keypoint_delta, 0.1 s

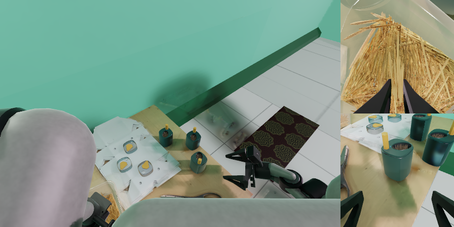R 215 585 292, -88 36 30, 32 0 95, 85. L -217 619 123, 5 100 -1, -49 1 -87, 15. Base. Camera 653, 0 72 69, 100 0 0

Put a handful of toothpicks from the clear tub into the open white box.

R500500500498500496502500504 L501500498504500506495500490 B500500500
